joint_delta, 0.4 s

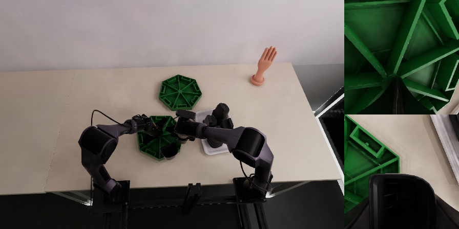R joints 59 112 -72 -16 53 80, 245 -13 94, 28 -6 -96, -24 -97 -1, 60. L joints -34 100 -46 -16 23 -61, 274 103 40, 21 -30 -93, 65 -67 36, 0. Camera -178 41 1010, 50 0 -86, -1 -100 -1

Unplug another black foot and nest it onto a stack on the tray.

R496469495503516486486 L498525517501508501500
